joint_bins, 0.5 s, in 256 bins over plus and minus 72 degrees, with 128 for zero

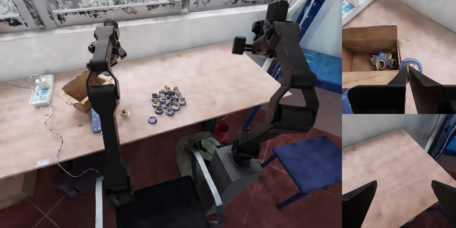R joints -27 70 74 -45 -1 1, 315 -387 270, 68 -32 -66, -44 -90 -2, 86. L joints -9 131 131 -63 -25 -42, 544 221 160, 46 36 -81, 63 -78 1, 2. Camera -214 121 658, 61 -18 -77, -29 -96 0

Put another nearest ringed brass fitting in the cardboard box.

128 128 128 128 128 128 255 143 125 125 122 139 140 0
